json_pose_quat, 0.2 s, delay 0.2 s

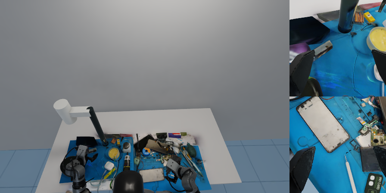R 170 -203 113, 34 51 -79, 83 -55 0, 82. L 298 277 131, 72 -32 -62, -35 -93 7, 82. Camera -90 -42 1082, 67 -4 -74, -6 -100 0
{"right": {"position": [0.170, -0.203, 0.113], "rotation": [0.152, -0.833, -0.447, -0.287], "gripper": 0.082}, "left": {"position": [0.298, 0.277, 0.131], "rotation": [0.108, 0.887, -0.148, 0.424], "gripper": 0.082}}

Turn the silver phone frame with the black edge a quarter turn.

{"right": {"position": [0.172, -0.143, 0.078], "rotation": [0.152, -0.738, -0.633, -0.175]}}
